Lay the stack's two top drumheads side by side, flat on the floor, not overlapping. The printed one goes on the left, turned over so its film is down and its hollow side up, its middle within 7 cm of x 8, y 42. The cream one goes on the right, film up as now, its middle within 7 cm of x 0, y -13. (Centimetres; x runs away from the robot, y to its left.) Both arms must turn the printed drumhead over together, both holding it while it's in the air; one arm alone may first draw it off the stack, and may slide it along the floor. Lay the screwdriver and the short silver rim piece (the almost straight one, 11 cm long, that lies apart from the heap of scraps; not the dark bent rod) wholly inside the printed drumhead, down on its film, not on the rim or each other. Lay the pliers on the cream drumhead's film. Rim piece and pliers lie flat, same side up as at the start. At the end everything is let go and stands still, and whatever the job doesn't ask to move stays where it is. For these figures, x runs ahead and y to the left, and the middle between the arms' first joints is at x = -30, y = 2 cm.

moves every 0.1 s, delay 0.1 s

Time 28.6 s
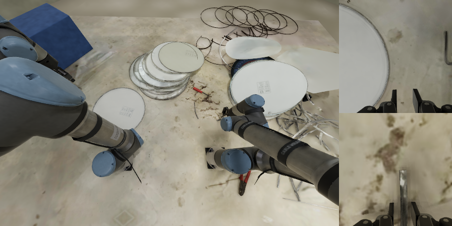C569 R614693307500600500528500404026 L343638356500600500413500549025

hold
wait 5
R500500500500500500474
R500500500500500500474
R500500500500500500474
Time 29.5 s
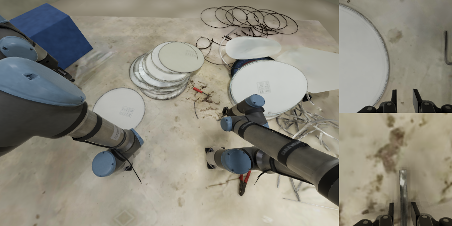C569 R614693307500600500528500404026 L343638356500600500413500549025

hold
R500500500500500500483
R500500500500500500490
R500500500500500500490
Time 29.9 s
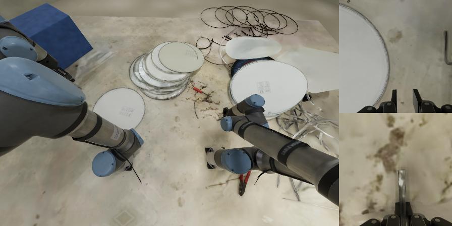C569 R614693307500600500528500404011 L343638356500600500413500549025

R500500500500500500490
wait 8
R500494500
R500487500
R496470501
R492454502500501500490
R468450508500506500490
R445451512501510500490
